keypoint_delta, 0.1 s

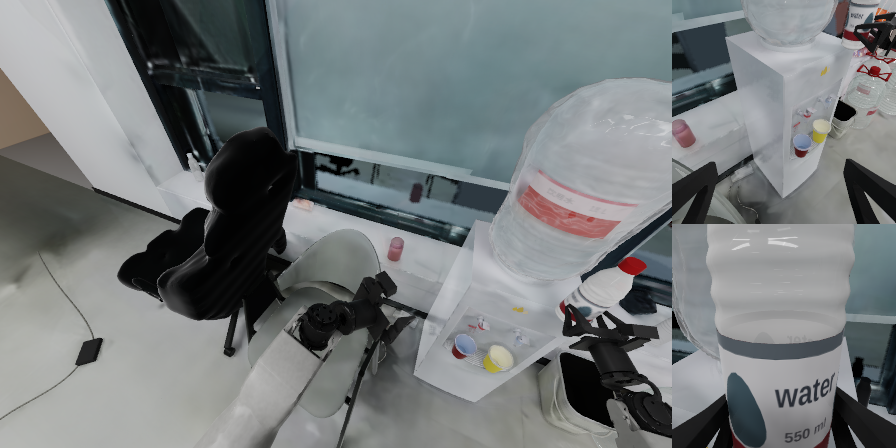R 594 571 309, 14 -7 99, 99 0 -14, 59. L 143 543 306, 85 34 41, 44 -1 -90, 88. Base. Camera 1477, 0 69 73, 100 0 0

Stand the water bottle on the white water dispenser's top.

R512500514516498498492499499 L500500500502500496498500504 B500500500
